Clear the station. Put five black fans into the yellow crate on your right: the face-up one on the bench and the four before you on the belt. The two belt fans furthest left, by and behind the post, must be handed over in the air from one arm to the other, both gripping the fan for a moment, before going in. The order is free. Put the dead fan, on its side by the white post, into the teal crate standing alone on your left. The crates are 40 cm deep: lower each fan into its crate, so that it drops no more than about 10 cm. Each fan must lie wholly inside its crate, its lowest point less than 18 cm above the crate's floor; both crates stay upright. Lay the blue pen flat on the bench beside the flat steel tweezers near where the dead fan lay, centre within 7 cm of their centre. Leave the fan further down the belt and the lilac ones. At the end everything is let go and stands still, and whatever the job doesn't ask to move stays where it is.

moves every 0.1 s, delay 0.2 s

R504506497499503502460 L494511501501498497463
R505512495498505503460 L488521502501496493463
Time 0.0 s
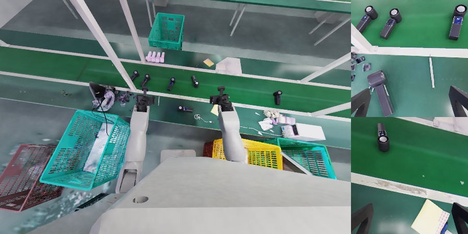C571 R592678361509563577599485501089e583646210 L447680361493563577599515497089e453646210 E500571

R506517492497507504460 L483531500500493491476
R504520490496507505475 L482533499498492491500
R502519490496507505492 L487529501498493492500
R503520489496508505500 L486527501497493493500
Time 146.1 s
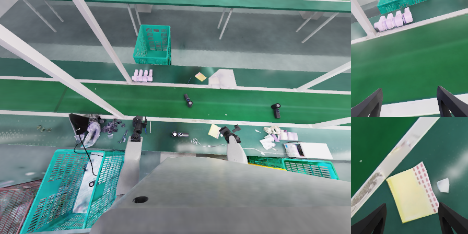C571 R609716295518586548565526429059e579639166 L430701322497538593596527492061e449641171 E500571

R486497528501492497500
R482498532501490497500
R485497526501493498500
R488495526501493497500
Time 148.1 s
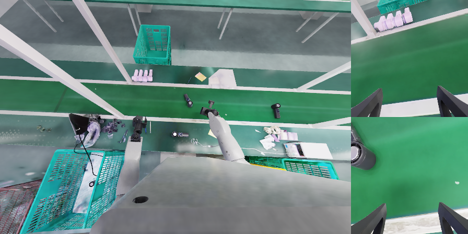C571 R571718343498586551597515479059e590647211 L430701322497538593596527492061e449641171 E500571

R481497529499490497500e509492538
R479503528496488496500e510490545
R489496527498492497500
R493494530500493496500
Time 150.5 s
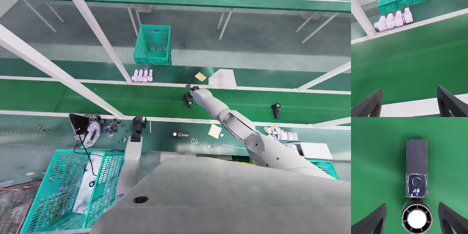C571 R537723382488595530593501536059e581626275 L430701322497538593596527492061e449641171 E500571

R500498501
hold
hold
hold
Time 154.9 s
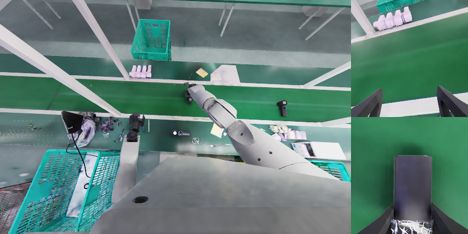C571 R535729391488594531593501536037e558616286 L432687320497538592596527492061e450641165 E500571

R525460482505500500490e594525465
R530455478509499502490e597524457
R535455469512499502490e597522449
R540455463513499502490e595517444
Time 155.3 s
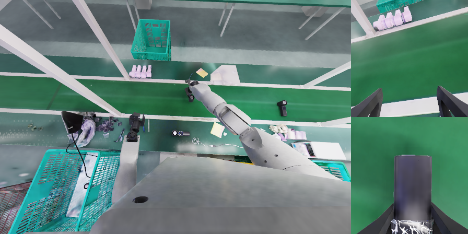C571 R538719391488593535594499535037e578624279 L432687320497538592596526492061e450641165 E500571

R533470465510499502490e573512454
R523481472506499501490e551507467
R513491481e529503481
R504500490
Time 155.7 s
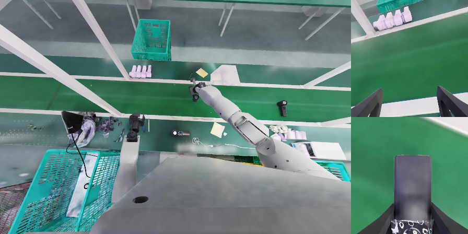C571 R547707386486588545594497535037e599628268 L432687320497539592596527492061e450641165 E500571

R494501496
R491501496
R492502496
R493502496
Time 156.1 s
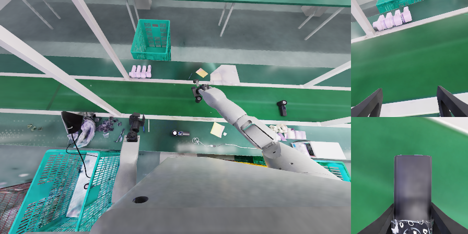C571 R552706383487587547594496534037e605629264 L432687320497539592596527492061e450641165 E500571

R494501497
R496500498
R499500499
R500501500
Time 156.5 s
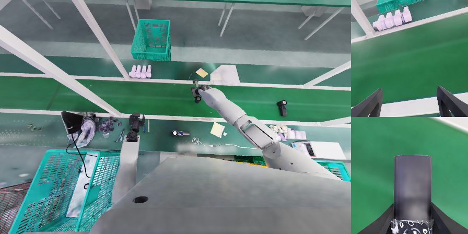C571 R550706382486588546594497535037e605629264 L432687320497539592596526492061e450641165 E500571

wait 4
B496500496
B492498492
B487497488
B483495487
R502501499 B481494485
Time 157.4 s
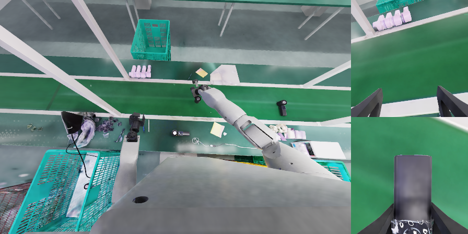C571 R550706382486587546594497535037e606629263 L433687320497539592596527492061e450641165 E500571

R502501499 B481493485
R501501499 B481492485
B481492486
B481492486
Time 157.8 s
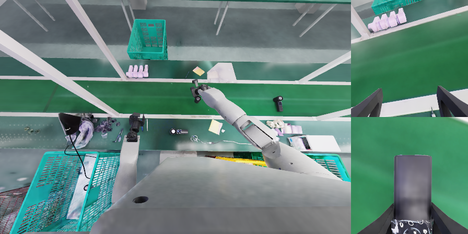C571 R549704383486587546594497535037e604627265 L432685323497539592596527492061e449639167 E500571

B481492486
B480492485
B480492485
B480492485
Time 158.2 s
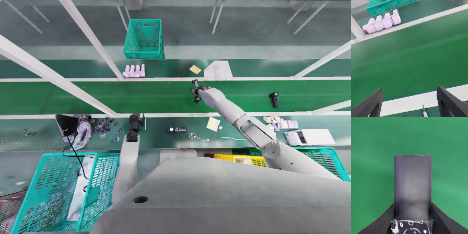C570 R549705384486587546594497534037e604628266 L432686324498539592596527491061e447640169 E500571

B481491485
B481491486
B481491486
B481492486
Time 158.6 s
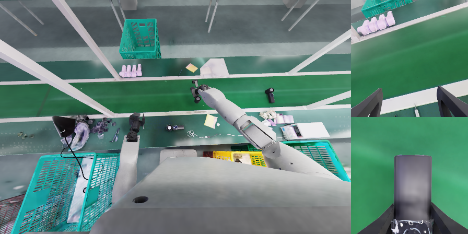C572 R550707378486587546594497535037e606630260 L433688317497539592596527492061e450642162 E500571

B481492485
B481492485
B481492485
B481492485
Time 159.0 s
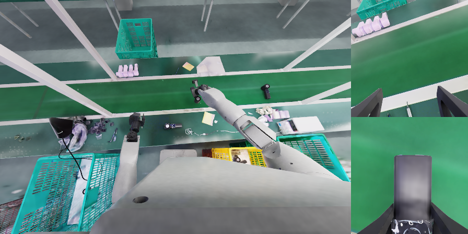C571 R548703381486587547594497534037e602626262 L430684321498539592596527491061e445638165 E500571

B481492486
B481492486
B481492486
B481492486
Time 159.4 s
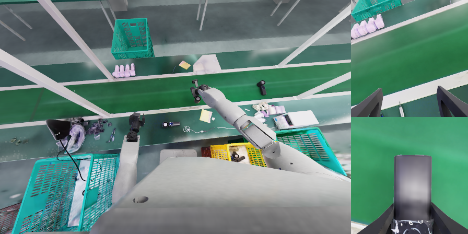C571 R547701383486587546594497535037e603624265 L430682323497539592596527492061e447636167 E500571

B481492485
B481492485
B481491485
B481491485
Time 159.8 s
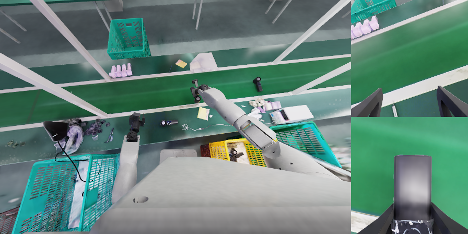C571 R551703384486587546594497534037e605626265 L433684323498539592596527491061e449638168 E500571

B481491486
B481492486
B481492486
B481492485
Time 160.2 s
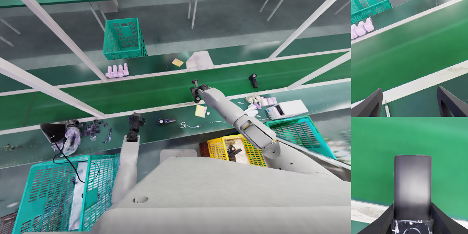C571 R549706380486587546594497534037e603629261 L431687320498539592596527491061e447641165 E500571

B481492485
B481492485
B481492485
B481491486
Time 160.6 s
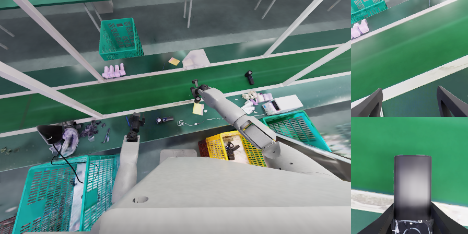C571 R547702382486587546594497534037e602625264 L430683322498539592596527491061e446637167 E500571

B481492486
B481492486
B481492485
B481492485
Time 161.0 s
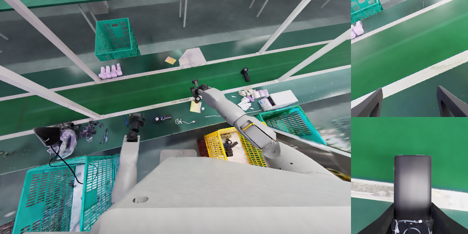C571 R550707383486587546594497534037e604630264 L432688322498539592596527491061e448643167 E500571

B485494490
B490495494
B494497498
hold
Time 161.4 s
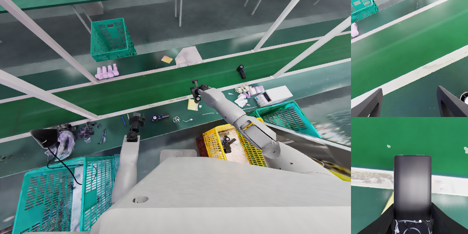C570 R547701389485588546593497535037e603624271 L431682327497539592596527492061e449636172 E500571

hold
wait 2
R505497493501502503490
R510494486503504506490
R518491477504507510490
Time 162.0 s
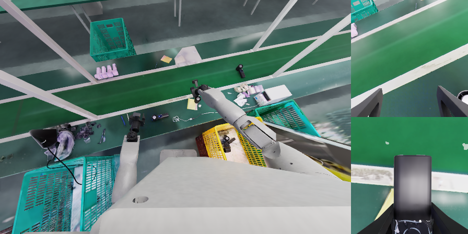C570 R547700389485587546594498535037e604624270 L430682327497539592596527493061e449636172 E500571

R526497467503509510490
R521504471501506506490
R518503471502506506490e527501471
R517494473504508510490e528499467
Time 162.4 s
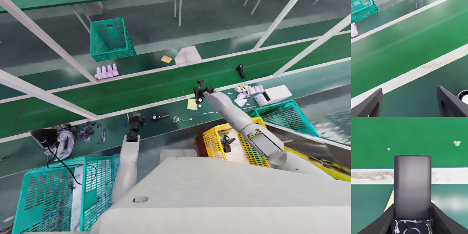C570 R553695383479582553596508526037e612626260 L430682327497539592596526493061e449636172 E500571

R515489475504506510490
R525495474503508508490
R524498469503509509490
R520497469503508509490
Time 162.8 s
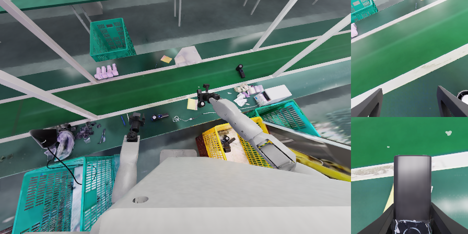C570 R559691374474576560597519517037e622627247 L430682327497539592596526493061e449636172 E500571

R521501465502507508490
R523500466502509508490
R524496469503509508490e513498457
R524500468502509507490e511497458
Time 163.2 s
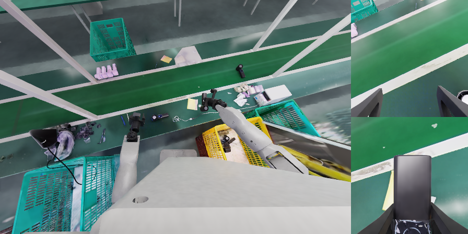C570 R567689364473570566595531506037e629626233 L430682327497539592596527493061e449636172 E500571

R523503465501509507490
R523503464501509508490
R516503475500506505490
R518504476500506503490
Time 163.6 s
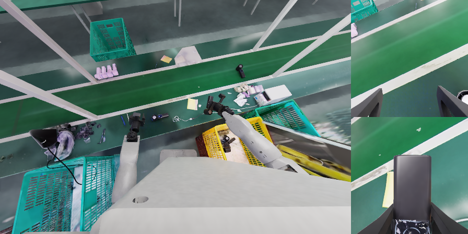C570 R577686354476564573591541495037e633625219 L430682327497539592596526493061e449636172 E500571

R520500476501508504490
R525499472501510505490
R519507474499506503490
R517508474498506502490e501495473
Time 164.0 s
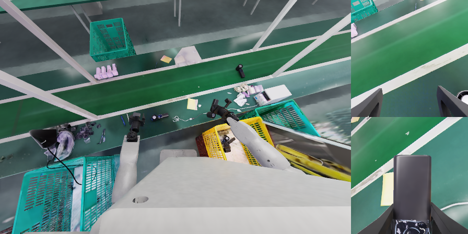C570 R585685346480561577587547486037e637622209 L430682327497539592596526493061e449636172 E500571

R521503475499508503490e500495471
R525500472500510504490
R514506475499507503490
R514508472498506501490
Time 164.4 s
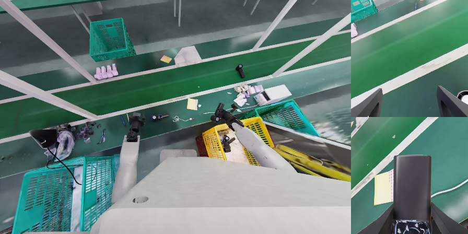C570 R595685338486561578583550476037e638619198 L430682327497539592596526493061e449636172 E500571

R519503473498508501490
R526498472499509502490
R518503477498506501490
R516506474498506500490
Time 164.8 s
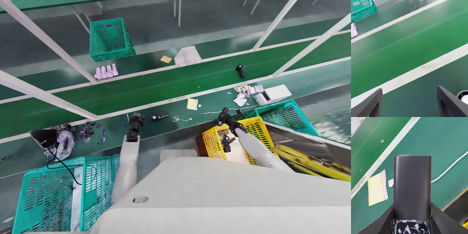C570 R602686329493562578579552466037e639616189 L430682327497539592596526493061e449636172 E500571

R519503474498507501490
R524500471498509501490
R517504476497506500490e495494478
R515505475497506500490e494494478
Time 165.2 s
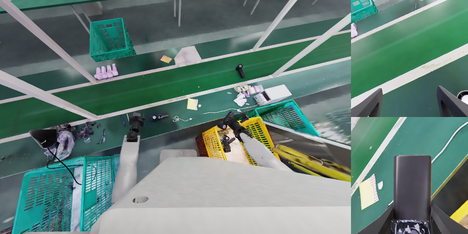C570 R611686320501563578574552457037e640611182 L430682327497539592596526493061e449636172 E500571

R517503473498507501490
R523501470497509500490
R516504475497506499490
R515503475497506499490
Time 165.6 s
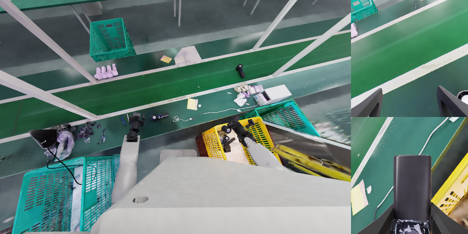C570 R620686311509566575570550448037e639608174 L430682327497539592596526493061e449636172 E500571

R518500474497507499490
R524499470496509499490
R515504475496506499490e488497479
R513504474496506499490e483499478
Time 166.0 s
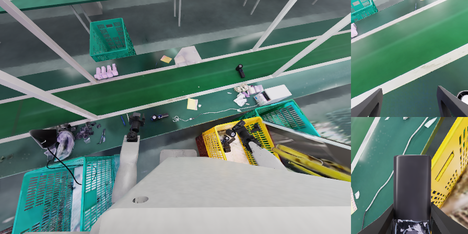C570 R628686302517568571565546440037e639604167 L430682327497539592596526493062e449636172 E500571

R516502472496507499490
R522499469496508498490
R517502475496506498490e485498481
R515502475496506498490e479502480
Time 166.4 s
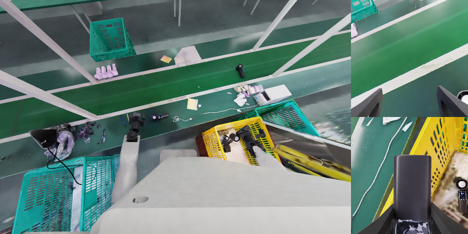C570 R635686293525572565560542431037e634602159 L430682327497539592596526493062e449636172 E500571

R515502472496508499490
R520499469495509498490
R516502474495506498490e477503483
R515501476496505498490e469508482
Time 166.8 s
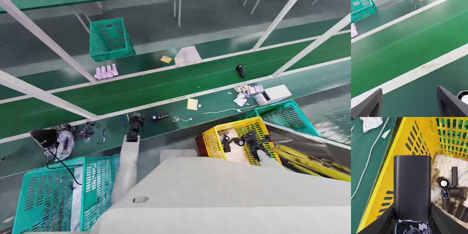C570 R643686283534574558553536423037e628602153 L430682327497539592596526493062e449636172 E500571

R515501472496507498490
R518501467495509497490
R515500476496506497490e470508487
R516499477496506497490e461514488
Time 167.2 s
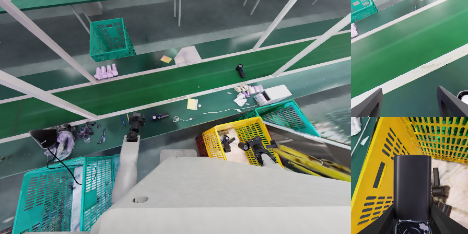C570 R650686273541577549546529416037e620603146 L430682327497539592596526493062e449636172 E500571

R516500472495508498490e457516489
R518501467494509498490
R513501477496506498490
R515499478496505497490e468512497
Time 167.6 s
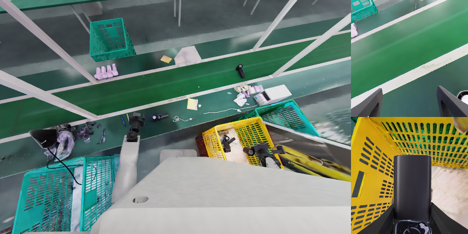C570 R658685263549578540539521410037e609605142 L430682327497539592596526493062e449636172 E500571

R518499472494507497490e458518498
R521500466494510497490e454519499
R512503473495508498490
R509503480496505498490
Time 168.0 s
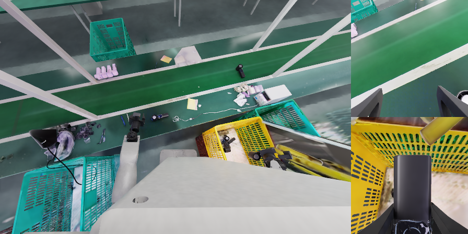C570 R666683254555578530533513406037e601608141 L430682327497539592596526493062e449636172 E500571

R511499484497504498490e472514506
R513498483497504497490e465519509
R507502484498505499490e462520511
R500507489498503501490
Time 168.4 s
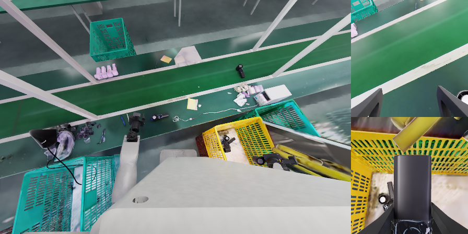C570 R672682246560577522526507404037e592611141 L430682327497539592596526493062e449636172 E500571

R502503492498502500490
R507498493498502498490e477514512
R507498493e470518516
R502502494500502500490
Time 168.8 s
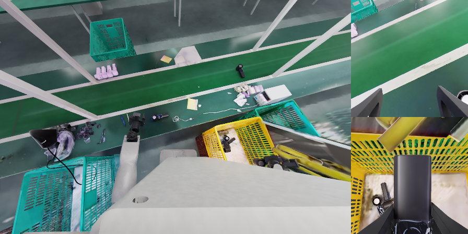C570 R673683242561577517522504403037e582616144 L430682327497539592596526493062e449636172 E500571

R496506496500502501490
R501502496e484509510
R504500496e486508509
R499502499
